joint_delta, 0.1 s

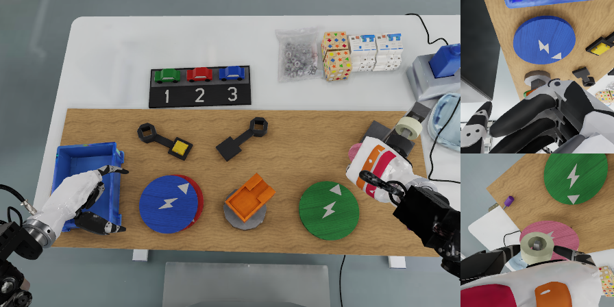R joints 59 -52 18 114 -134 42 -5, 386 -200 214, 19 -40 -90, 49 83 -26, 43, tips -25 113 190, -27 174 197, -32 130 140, -50 131 138, -69 135 136. L joints 17 42 -80 -110 92 -12 16, 321 271 179, 10 -67 -73, 99 10 5, 101, tips 26 90 191, 28 202 196, 33 132 139, 50 134 137, 68 137 135. Camera 174 23 875, 34 7 -94, 9 -100 -4

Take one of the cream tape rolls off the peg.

R482511510576539555420457t500499500i500501500
